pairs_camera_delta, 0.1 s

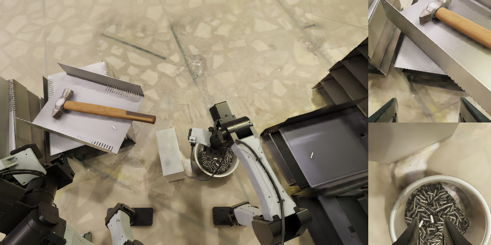R 86 98 694, -30 35 89, 16 -90 41, 23. L -366 113 496, -39 -39 83, 87 -46 19, 55. Camera 881, -1 -40 -92

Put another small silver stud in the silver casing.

R: position x=+21 y=+16 z=+36 rotation rx=+0.1 ry=+0.4 rz=-6.6 grip=+1 | L: rotation rx=+0.1 ry=+0.1 rz=+0.1 grip=+1
